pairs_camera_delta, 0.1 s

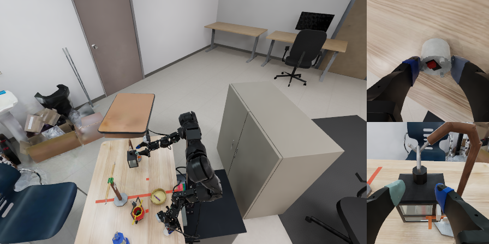R -324 199 1186, -96 27 -5, -22 -64 74, 41. L -86 608 958, -29 95 13, -46 -26 85, 36. Camera 1116, 0 -75 -66

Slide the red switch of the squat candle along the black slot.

R: position x=+18 y=+10 z=-13 rotation rx=-5.0 ry=+4.3 rz=-7.3 grip=+1 | L: position x=-3 y=-18 z=-9 rotation rx=+1.2 ry=-0.2 rz=+1.2 grip=-14
